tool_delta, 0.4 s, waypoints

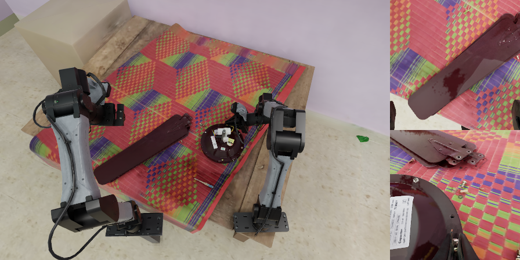R 131 853 568, -87 46 16, 18 0 98, 7. L -302 598 427, -1 88 48, 100 1 0, 98. Camera 923, -2 85 53, 100 2 0

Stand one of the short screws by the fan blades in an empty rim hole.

R503501499499502501494 L500500500500500500500
